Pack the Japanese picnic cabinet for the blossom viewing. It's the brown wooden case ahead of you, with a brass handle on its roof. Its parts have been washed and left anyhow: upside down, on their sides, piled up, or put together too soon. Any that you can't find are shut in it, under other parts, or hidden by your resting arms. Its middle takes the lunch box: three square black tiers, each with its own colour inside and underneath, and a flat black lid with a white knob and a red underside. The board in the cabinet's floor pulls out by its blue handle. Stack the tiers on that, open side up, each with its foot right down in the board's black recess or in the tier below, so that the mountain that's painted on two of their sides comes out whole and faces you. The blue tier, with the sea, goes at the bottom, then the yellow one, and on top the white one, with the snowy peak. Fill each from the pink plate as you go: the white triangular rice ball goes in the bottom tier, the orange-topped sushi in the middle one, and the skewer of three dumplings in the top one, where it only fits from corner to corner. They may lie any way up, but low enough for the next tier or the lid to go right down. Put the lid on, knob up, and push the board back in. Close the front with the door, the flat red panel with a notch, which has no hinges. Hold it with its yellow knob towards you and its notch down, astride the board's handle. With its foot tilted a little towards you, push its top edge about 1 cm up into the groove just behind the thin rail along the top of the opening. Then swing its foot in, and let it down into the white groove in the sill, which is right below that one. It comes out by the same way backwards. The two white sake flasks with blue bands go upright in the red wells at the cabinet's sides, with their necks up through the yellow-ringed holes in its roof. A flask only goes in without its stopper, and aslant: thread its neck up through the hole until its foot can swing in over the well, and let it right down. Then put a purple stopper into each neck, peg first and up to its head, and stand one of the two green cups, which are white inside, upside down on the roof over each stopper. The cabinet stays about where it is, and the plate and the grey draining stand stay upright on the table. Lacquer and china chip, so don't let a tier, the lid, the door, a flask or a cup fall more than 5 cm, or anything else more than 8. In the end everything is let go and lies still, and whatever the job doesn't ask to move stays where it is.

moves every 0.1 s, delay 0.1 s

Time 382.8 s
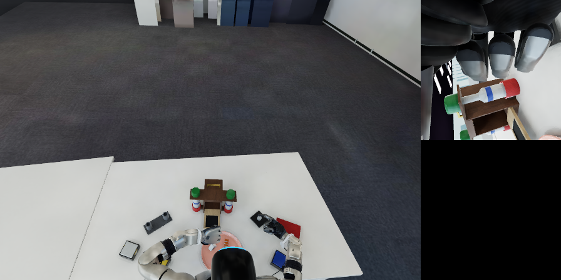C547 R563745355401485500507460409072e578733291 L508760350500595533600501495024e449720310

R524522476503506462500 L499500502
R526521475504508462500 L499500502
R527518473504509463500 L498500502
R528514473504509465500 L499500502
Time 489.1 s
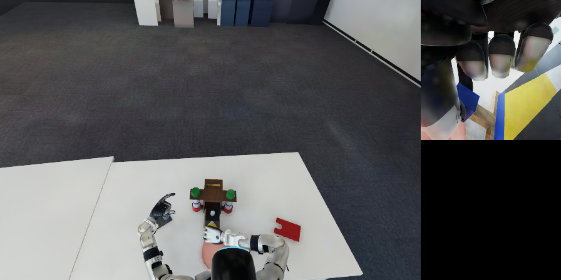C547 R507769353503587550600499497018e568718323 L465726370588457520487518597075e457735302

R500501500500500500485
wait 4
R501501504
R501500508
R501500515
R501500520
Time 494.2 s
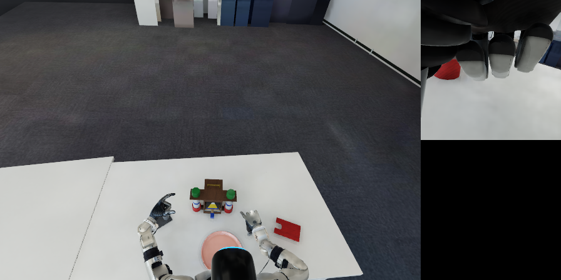C547 R554766367504599515526513404083e584720305 L465726370588457520487518597075e457735302

R564489491494525505500
R563488489495524505500
R563487485495524504500
R563486484495523504500
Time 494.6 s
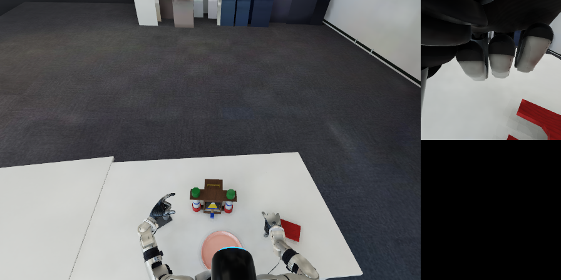C547 R577763363503600506497506400083e589715298 L465726370588457520487518597075e457735302

R556486485497521504500
R551488486497519504500
R539494490499514503500
R531498494499511502500
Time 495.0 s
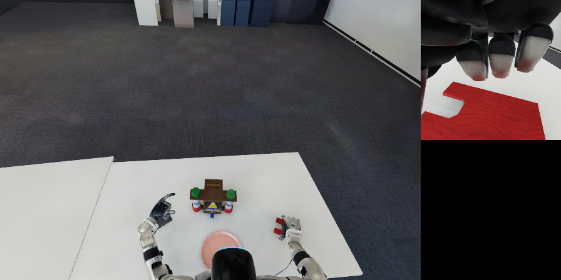C547 R596760358500600500473500404083e592709294 L465726370588457520487518597075e457735302

R520503497500506501500
R512504500500504500500
R507502501
R505499500
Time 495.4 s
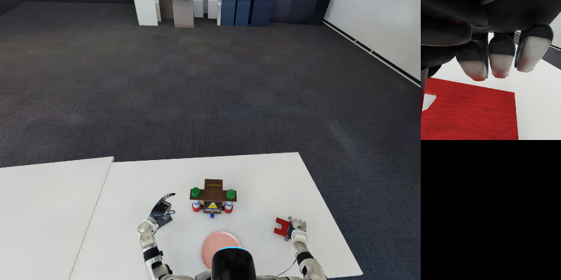C547 R601762357497600499466499406083e592710294 L465726370588457520487518597075e457735302

R505497499
R504497500
R505497500
R506497499
R504497500
R502498500
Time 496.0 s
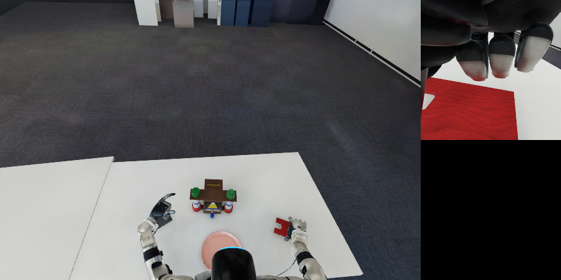C547 R602762357498600499466499406083e592710294 L465726370588457520487518597075e457735302

R502498500
R502498500
hold
hold
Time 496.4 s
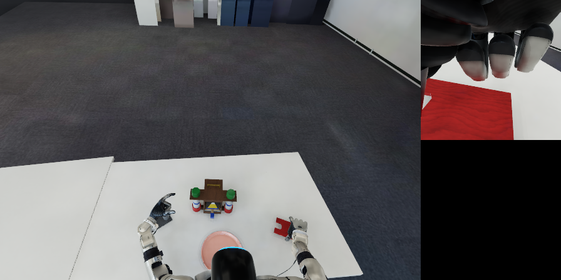C547 R602762357499600499465499406083e592710294 L465726370588457520487518597075e457735302

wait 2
R501508502
R502516504
R503520504
R503519502
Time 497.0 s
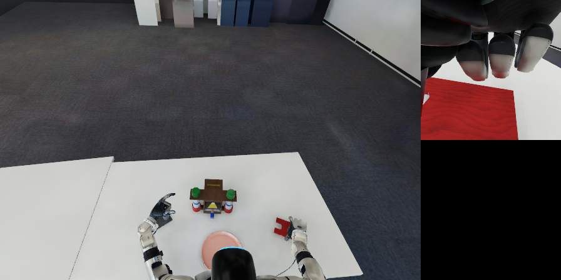C547 R602764358497600500465499406083e591712295 L465726370588457520487518597075e457735302

R502515502
R501512502
R500508501
R499505501
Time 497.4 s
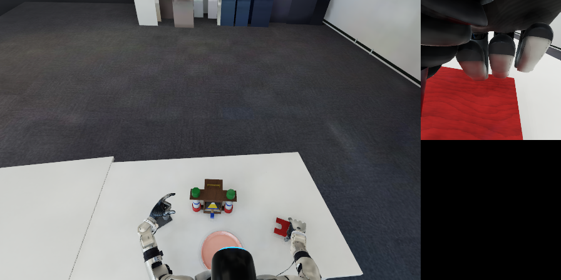C547 R604769359498600500464499407083e589715297 L465726370588457520487518597075e457735302

R498503501500498499460
R498502501500498499460
R497502501500499499460
R497502501500499499460
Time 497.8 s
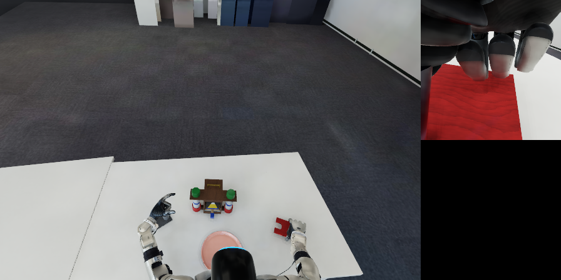C547 R604770359499600500465500406076e589715297 L465726370588457520487518597075e457735302

R498502500499499500460
R498500500
R498499499
hold
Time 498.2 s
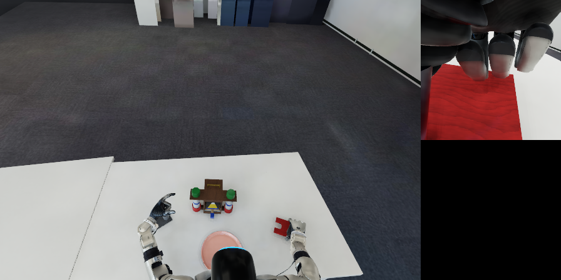C547 R604770359499600500465500406076e589715297 L465726370588457520487518597075e457735302

hold
R502499499
R502499499
R502499499
hold
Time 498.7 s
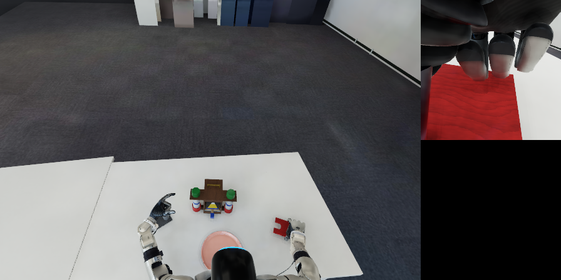C547 R603770359499600499466499406076e589715297 L465726370588457520487518597075e457735302

hold
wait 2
R500495500
R500491500
R500483501
